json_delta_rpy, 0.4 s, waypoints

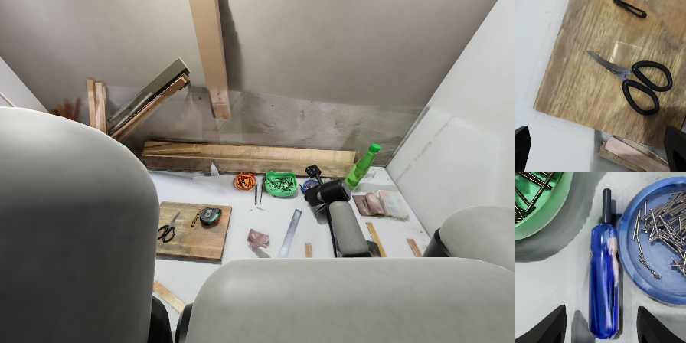R 484 -156 26, 47 18 -86, 37 -93 0, 41. L 382 425 167, 11 -41 -91, -97 -25 0, 83. Base. Camera 65 62 607, 70 0 -72, 0 -100 0

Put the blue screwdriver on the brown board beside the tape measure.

{"right": {"position": {"x": 0.2, "y": -2.1, "z": -10.7}, "rotation": {"roll": -0.3, "pitch": 0.0, "yaw": -0.1}, "grip": 0.47}, "left": {"grip": 0.93}}
